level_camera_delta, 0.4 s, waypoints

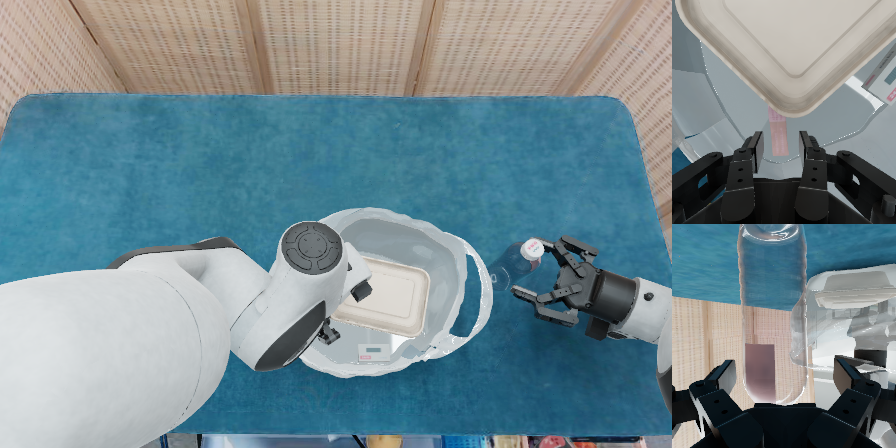R 316 727 227, -88 17 44, -45 -1 -89, 85. L -39 808 155, -5 100 -5, 56 -2 -83, 34. Camera 848, 0 92 38, 100 -1 0

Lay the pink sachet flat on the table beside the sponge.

R499518507499501495501 L505519507502499501501
